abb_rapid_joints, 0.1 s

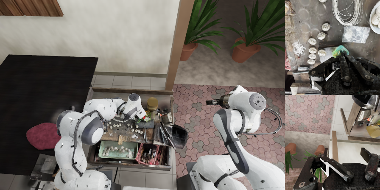R joints -5 -63 -6 -160 -1 126 -11, 349 -429 406, 49 1 -87, 0 100 1, 88. L joints -11 23 -22 -129 16 149 52, 447 62 45, 1 -1 -100, 99 -17 1, 5. Camera -85 38 1240, 54 -3 -84, -9 -100 -2
T_ROB_R: MoveAbsJ [-5.1,-63.2,-6.3,-159.7,-1.0,126.0,-10.8], vmax, fine, tool0;
T_ROB_R: g_MoveTo 87.8;
T_ROB_L: MoveAbsJ [-11.2,23.4,-22.2,-128.5,16.2,149.4,51.9], vmax, fine, tool0;
T_ROB_L: g_MoveTo 4.7;

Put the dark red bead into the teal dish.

T_ROB_L: MoveAbsJ [-10.8,23.5,-22.3,-128.6,15.8,149.1,52.6], vmax, fine, tool0;
T_ROB_L: g_MoveTo 18.9;
